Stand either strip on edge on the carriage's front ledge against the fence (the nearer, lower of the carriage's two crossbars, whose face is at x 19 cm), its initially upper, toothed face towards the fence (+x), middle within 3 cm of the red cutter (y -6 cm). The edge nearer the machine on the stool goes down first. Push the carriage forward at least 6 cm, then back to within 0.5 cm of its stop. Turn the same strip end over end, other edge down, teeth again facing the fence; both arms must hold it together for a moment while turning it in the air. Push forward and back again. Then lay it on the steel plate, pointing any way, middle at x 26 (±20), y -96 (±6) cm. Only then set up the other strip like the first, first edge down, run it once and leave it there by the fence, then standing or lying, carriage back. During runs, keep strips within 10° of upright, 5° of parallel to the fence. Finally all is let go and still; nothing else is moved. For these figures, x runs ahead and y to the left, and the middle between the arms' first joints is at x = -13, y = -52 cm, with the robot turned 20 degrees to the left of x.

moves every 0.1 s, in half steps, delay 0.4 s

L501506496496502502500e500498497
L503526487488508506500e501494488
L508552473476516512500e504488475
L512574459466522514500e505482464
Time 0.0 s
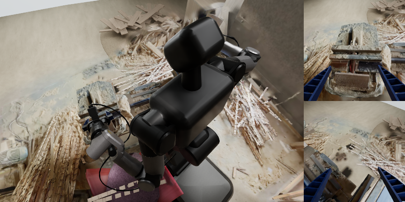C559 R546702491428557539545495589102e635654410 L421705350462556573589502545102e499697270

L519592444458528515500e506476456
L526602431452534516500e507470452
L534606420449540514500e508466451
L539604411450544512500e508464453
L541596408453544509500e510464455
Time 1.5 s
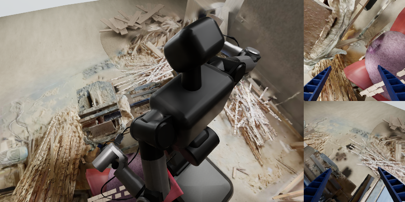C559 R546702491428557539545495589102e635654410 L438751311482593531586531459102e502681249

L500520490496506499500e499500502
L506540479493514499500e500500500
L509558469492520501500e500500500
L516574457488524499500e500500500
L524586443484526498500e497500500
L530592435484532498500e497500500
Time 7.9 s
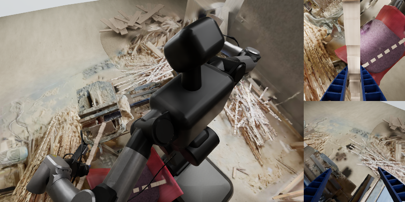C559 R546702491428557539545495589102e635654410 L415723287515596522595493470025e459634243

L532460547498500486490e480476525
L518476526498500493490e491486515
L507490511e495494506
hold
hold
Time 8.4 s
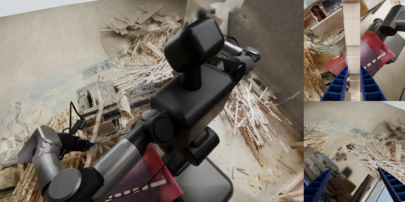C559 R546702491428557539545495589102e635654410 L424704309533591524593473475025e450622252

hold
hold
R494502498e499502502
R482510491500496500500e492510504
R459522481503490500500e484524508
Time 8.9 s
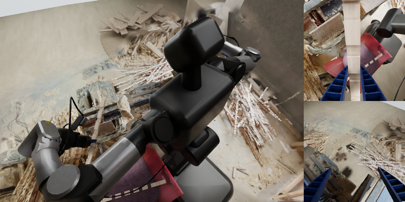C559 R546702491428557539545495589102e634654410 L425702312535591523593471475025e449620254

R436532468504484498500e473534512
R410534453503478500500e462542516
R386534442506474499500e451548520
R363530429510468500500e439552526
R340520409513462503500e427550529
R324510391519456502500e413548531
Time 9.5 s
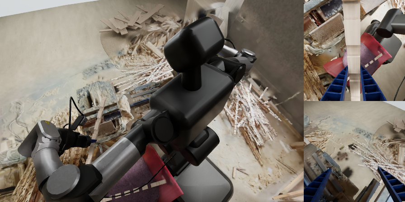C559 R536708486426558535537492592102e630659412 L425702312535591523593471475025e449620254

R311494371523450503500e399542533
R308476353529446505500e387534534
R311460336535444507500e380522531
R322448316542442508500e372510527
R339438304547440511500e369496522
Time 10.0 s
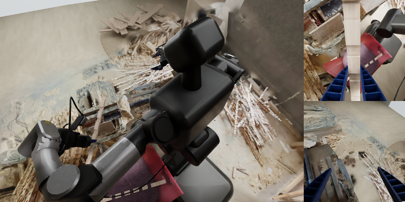C559 R499714465418555517506479598102e612671419 L425702312535591523593471475025e449620254

R359430294550440514500e368484517
R384432294555442515500e371474509
R411436292556442516500e376464503
R438444300555444517500e387458496
R461452315554450519500e399454490
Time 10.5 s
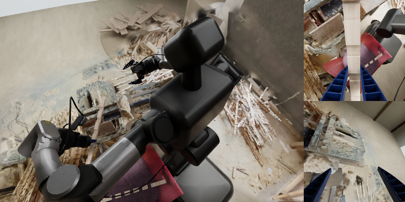C559 R454703422413548494463444574102e581674426 L425702312535591523593471475025e449620254

R479464332550454521500e413452485
R494476351545458520500e425454482
R503486378541466516500e438460482
R509492403531472512500e451466482
R510496432523480510500e467474487
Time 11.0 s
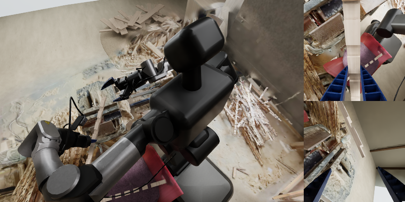C559 R436689373413543475453413516102e553666425 L425702312535591523593471475025e449620254

R507498462514488505500e481484492
R505500484506494502500e492494497
R501498496
hold
hold
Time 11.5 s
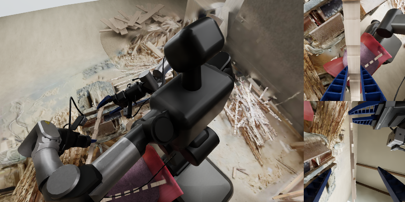C559 R436686348415540465465409479102e540657421 L425702312535591523593471475025e449620254

hold
R488508499500500500460
R477514500500500500460
R476516502500500500460
R479512501500500500460
R484510501500500500466
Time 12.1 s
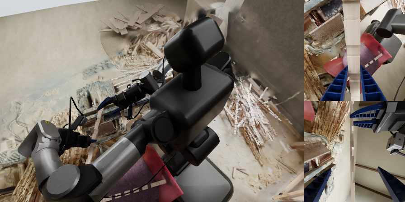C559 R436686347416540465466409477095e539657421 L425702312535591523593471475025e449620254

R487508500500500500483
R487508500
R487508500
R487508500
R492506501
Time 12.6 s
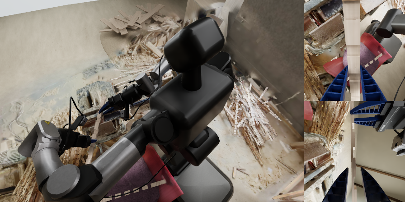C559 R431689347416540464466409478025e537657419 L425702312535591523593471475025e449620254

R496502502500500500478e502510494
R498500499500500500478e501510496
R498500499498502499491
R500500500498502499492
R500500500500500500492
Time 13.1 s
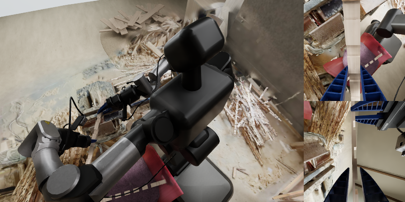C559 R429690347416540464466409477016e536658417 L425702312535591523593471475025e449620254

hold
hold
hold
hold
L500500500500500500514
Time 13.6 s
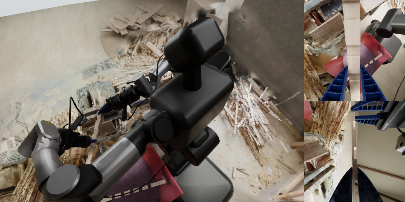C559 R428690346416540464466409478009e536659417 L425702312535591523593471476025e449620254

L500500500500500500511
L500500500500500500508
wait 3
L492476494500500500522
L481452488500500500522
L482466494502498501511
L493492499
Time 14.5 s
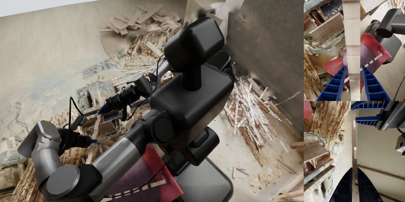C559 R428690346416540464466409477010e536659417 L425702312535591523593471476035e449620254

hold
hold
hold
R499508507496504495492e500500500
R500534523485512483492e502500501
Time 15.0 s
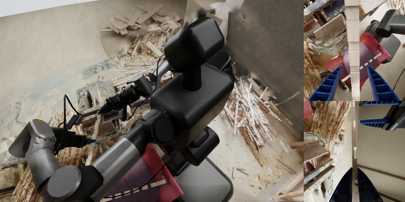C559 R428690346416540464466409477010e536659417 L423696310535591523593471476056e449620254

R502564542472524471492e505502504
R509590563462536458492e508502506
R518608575454546449492e509504507
R526614584447554444492e511504509
R538616585445562444492e513504510
R543608584448566447492e513504510
R549598574451566449492e512506507
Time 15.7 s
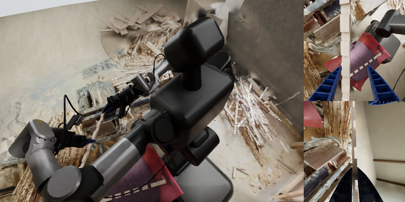C559 R430705356421554470441420510010e537659418 L423696310535591523593471476056e449620254

R547580564454562454492e511504506
R540564549463554463492e509502507
R531544539472542474492e508502506
R520526523484524485492e505502504
R507510513496510495492e503500502
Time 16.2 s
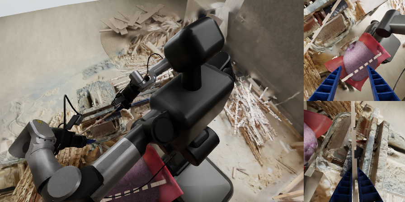C559 R442733375439576477440476577010e540660420 L423696310535591523593471476056e449620254

hold
hold
hold
hold
L498500499e501502498
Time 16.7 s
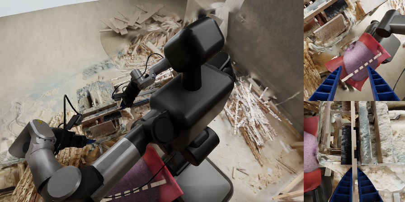C559 R447741382447582478461499592010e541661421 L423696310535591523593471476056e449621254

L495506496500500503500e501506498
L489514491499502504500e501510496
L484522488498502506500e501518496
L479526488498502509500e501524493
L477534490500504510500e499528494
L475540493499504512500e498534496
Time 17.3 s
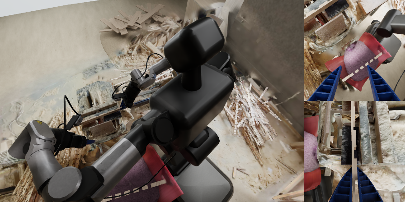C559 R447741381447582478461499592010e541661421 L422697310534591523593472476056e449622253

L474546495499506512500e494540501
L474552505499510512500e491544505
L475556513497512513500e487548513
L475558526497516513500e484552521
L476558537497520513500e479552530
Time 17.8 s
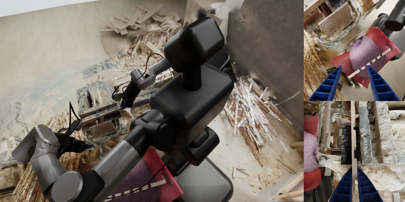C559 R447741381447582478461499592010e541661421 L416706306526594521594480473056e449629253

L475556549498524516500e476550537
L475554562498526516500e476546544
L475548572497530518500e473542555
L475538582495532519500e471536561
L474528589496534522500e471530566
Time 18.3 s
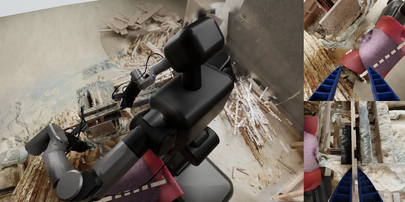C559 R447741381447582478461499592010e541661421 L410721311517598514591490460056e445641257

L470518594496536525500e474522569
L471508596495536526500e475514572
L471498596495536526500e478506571
L472488595495534526500e480500568
L473480588496532528500e484496563
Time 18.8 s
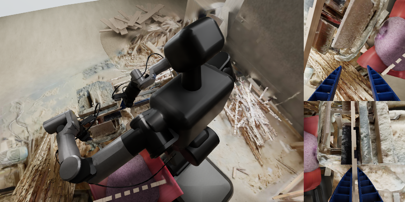C559 R447741381447582478461499592010e541661421 L403732329502600507577503436056e438651271

L476476580496530525500e488492554
L479476570496524522500e490490548
L481476556498518519500e492490539
L487480540499514514500e495492526
L493488525498508509500e498496516
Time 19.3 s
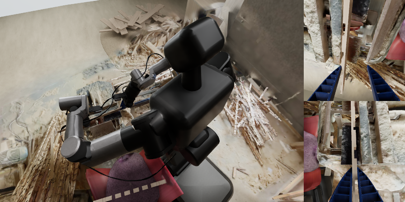C559 R447741381447582478461499592010e541661421 L395731352480598505552515416056e434652288

L497494513e498498509
L498498503
hold
hold
hold
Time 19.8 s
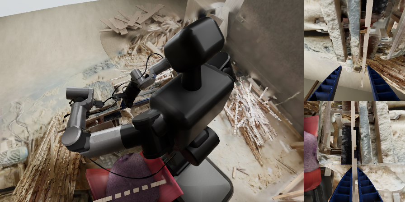C559 R447741381447582478461499592010e541661420 L392727363469595507539519410056e432651296

R498514503 L497528500
R495526509 L494558501
R496534512 L498574499
R495536514 L497574498
R497526510 L498552499
R498516509 L501532498e502504507
R499508504 L500520500e499498504
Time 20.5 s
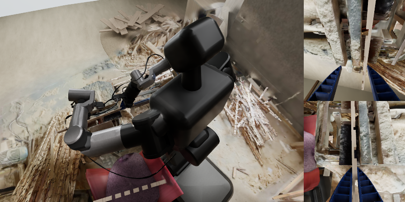C559 R446744382447582478460498592010e541662419 L391734364468594507538520410056e433653298

R500504503 L498518499
L497518500
L502518501
L500514503500502500492
L498510506500502500492
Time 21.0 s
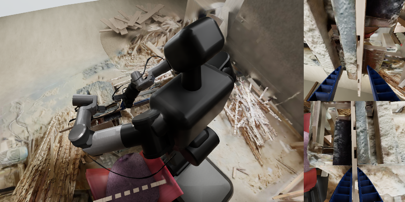C559 R446749384447582478460499592010e540664418 L391745363468595506538519410056e434658300

L496504505500500500478
L498500503500500500482
L499500502500500500491
L500500500500500500492
L500500500500500500492
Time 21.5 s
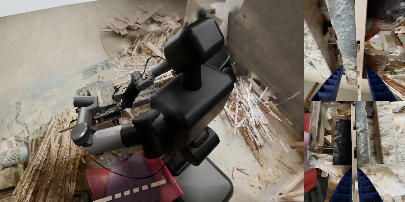C559 R446749384447582478460499592010e540664417 L391748364468595507538519410044e435659302

L500500500500500500493
R500500503 L499500504
R498500506 L497500508
R493500515 L494498518
R492500524 L490498525
R489498530 L488498531
R487498533 L487498533
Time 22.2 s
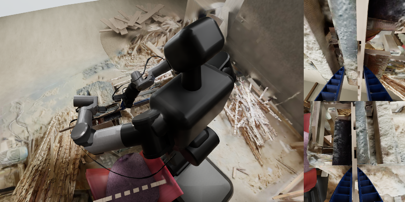C559 R446749385447582478461499592009e540664417 L390748365469595506538519410039e435660303

R486498535 L487498536
R487500536 L486498537
R487500536 L487498536
R486498535 L487498536
R488498531 L487498533
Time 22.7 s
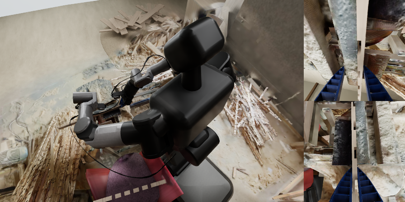C559 R443749391447582478460499592009e539663417 L388748371469595506538518409039e436660310

R489498530 L489498530
R491498521 L493498522
R495500516 L494498518
R497500510 L497498510
R499498504 L498500506
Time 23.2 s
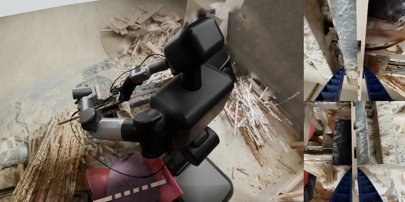C559 R440749399447582478460499592009e537663415 L385748379469595506538518409039e439661321

R500498500 L500500500
R501500496 L501500498
R503500490 L503498492
R505500484 L507498485
R508500476e505490514 L509500479
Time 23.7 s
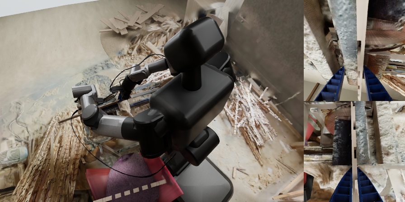C559 R439749401447582478461499592009e536663414 L384748381469595506538518409039e440660324

R510500475e505488514 L508500476
R512500471 L511500473
R512500469 L512500469
R513500467 L513500467
R513500467 L513500467
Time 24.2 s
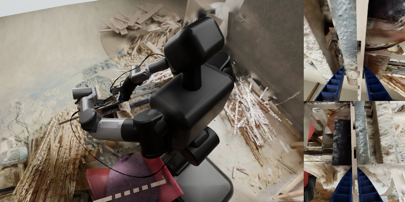C559 R440749398447582478461499592009e537662416 L385748378468595507538519410039e438661319

R513500467 L512500469
R512500469 L511500470
R511500473 L510500475
R510500477 L508500481
R506500482 L507500485
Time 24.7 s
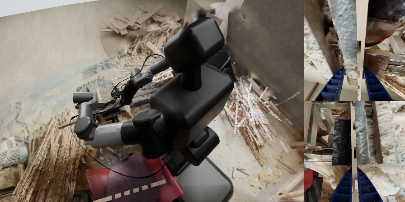C559 R443749390447582478461499592009e538661418 L388748370468595507538519410039e436660309

R505500486 L504500488
R505500491 L503500492
R502500494 L501500496
R501500496 L501500498500500500514
L501500498500500500510
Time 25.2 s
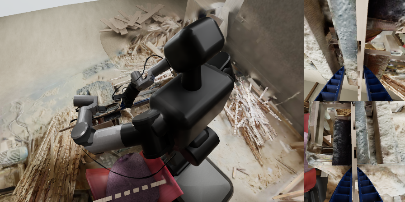C559 R445749385447582478461499592010e539661418 L390748365468595507538519409039e435660303

L501498498500500500506
hold
hold
hold
L502474497
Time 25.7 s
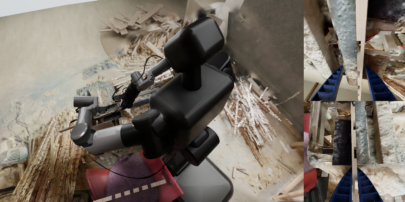C559 R446749384447582478461499592010e539661418 L391748364468595507538519409049e435659301

L502448494
L474464482490500503500
L446490471481500505500
L448504470481498505500
L448504472481498505500
L442504467478498506500
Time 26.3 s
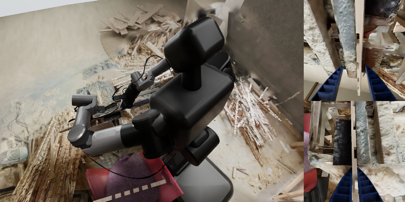C559 R446749384447582478461499592010e539661418 L390743362468595505538517409049e434657300

L448502470481498505500
L465508483490498503478
L476518492497500500478
R500500500500500500514 L487522497500500500488
R500500500500500500514 L496522499
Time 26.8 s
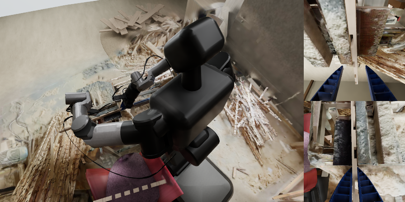C559 R446749384447582478461499592010e539661418 L376743354464592487538502408049e435657310

R500498500500500500510 L499520502
L497522500
R502488504499500502518 L498514499500502500474
R505478506500500500518 L500504500500500500474
R507472508500502500510e504476518 L499500502500500500488
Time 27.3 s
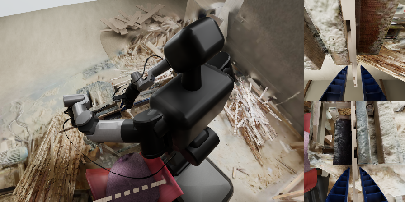C559 R446749384447582478461499592021e539661418 L371748352463592485539500408027e437659316

R505470504 L499500502500500500492
R506472505 L500500500500500500492
R507472508 L500500500500500500492
R509450507 L500470500
R515432507 L501440498
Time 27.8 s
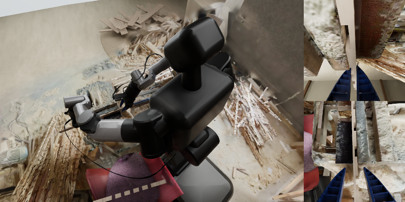C559 R447745384447582478461500592040e540658421 L371750351463592484539500408009e438660317

R515422504 L500426497
R515422504 L500426500
R508452503 L499456502e487466485
R500482503 L499484504e494480495
hold
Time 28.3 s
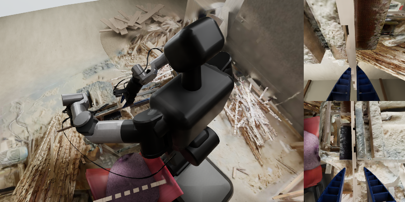C559 R451733385447582478461499592040e543652426 L371742351464592484539499408009e436657314

hold
hold
hold
hold
R497498498499500502500e502502501
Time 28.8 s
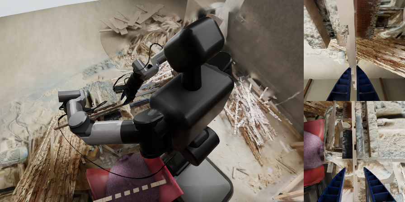C559 R452725385447582478461499592040e545647429 L371735351463592484539500408009e433651311

R491492493495502506500e506508502
R480484487489502514500e515516504
R472474481481504521500e522522507
R469464478478506526500e529528508
R469452478472508529500e535534507
R469438481469508534500e542538508
R471424488468510538500e549540505
R479412494467510540500e553542503
R492402501464508543500e558544500
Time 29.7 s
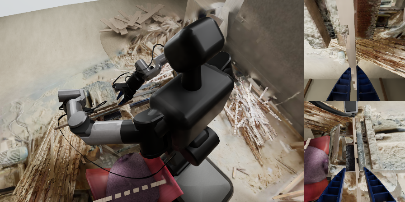C559 R445718381432567469464506593040e550652430 L371735351463592484539500408009e433651311

R505394514466508544500e564542499
R520392520467508545500e566540496
R534388524469506547500e567536492
R550392526473504545500e569532490
R566398526477502543500e569530486
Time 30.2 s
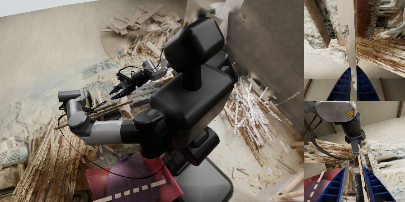C559 R439695379412526460465521591040e563662431 L371735351463592484539500408009e433651311

R577404525480500542500e568526484
R582414521482498539500e563520483
R585426515486496535500e559516483
R585436511490496533500e553514483
R582446505494496528500e548510484
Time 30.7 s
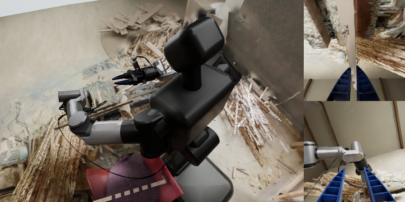C559 R451665384410477462457527586040e580670429 L371735351463592484539500408009e433651311

R573460501496494522500e541506486
R561468499497494518500e533504487
R543480500497496513500e523504490
R526488500498498509500e512502494
R510496500e507500498
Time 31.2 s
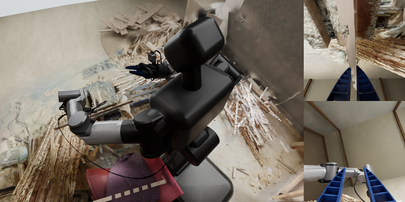C559 R473647386424448462445521581040e593674425 L371735351463592484539500408009e433651311

hold
hold
hold
hold
L505500504503500500492e500500497
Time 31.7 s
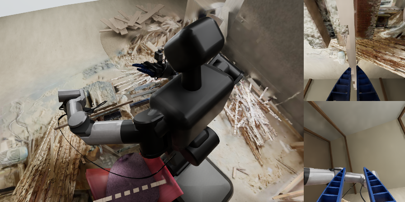C559 R481643386430441461441517579040e598675424 L371735351463592484539500408009e433651311

L516498518509496495492e498496496
L533492539518490486492e498492496
L551482562528486481492e496490495
L567468580534484476492e495486491
L581452591538482471492e494482488
L592432600541480466492e494478488
L605410607543482460492e494478485
L614388604543484455492e494476485
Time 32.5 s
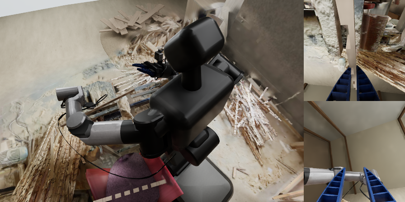C559 R481642386430441461441517579040e598675424 L381732361475597497547509412009e432649309

L622368597542486452492e495474484
L627350584538490451492e495474481
L632336565534496450492e496474482
L635326544531500451492e498474480
L632326522527504452492e497476478
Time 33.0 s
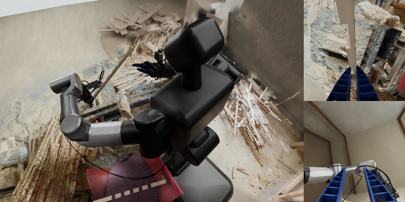C559 R481642386430441461441517579040e598675424 L409710387510594532568517428009e431644306

L627332500522510456492e499476482
L620342479515512458492e499476484
L610356466510514465492e499478484
L596376458508516471492e501482486
L581398454506516476492e500486487
